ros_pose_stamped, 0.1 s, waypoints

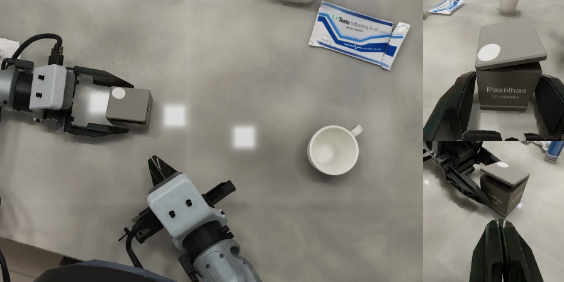R 173 49 66, 56 70 -44, 78 -62 0, 0. L 230 116 26, 17 -96 -22, -98 -18 0, 51. Camera 157 8 710, 10 -2 -99, 31 -95 5
right_pose: {position: {x: 0.1734, y: 0.0487, z: 0.0660}, orientation: {x: -0.764, y: -0.368, z: -0.477, w: 0.230}}
right_gripper: {position: 0.0000}
left_pose: {position: {x: 0.2298, y: 0.1162, z: 0.0262}, orientation: {x: 0.600, y: -0.499, z: 0.479, w: 0.401}}
left_gripper: {position: 0.0508}

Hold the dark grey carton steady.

right_pose: {position: {x: 0.1733, y: 0.0486, z: 0.0659}, orientation: {x: -0.765, y: -0.368, z: -0.476, w: 0.232}}
left_pose: {position: {x: 0.2304, y: 0.1129, z: 0.0268}, orientation: {x: 0.598, y: -0.498, z: 0.481, w: 0.403}}
left_gripper: {position: 0.0323}
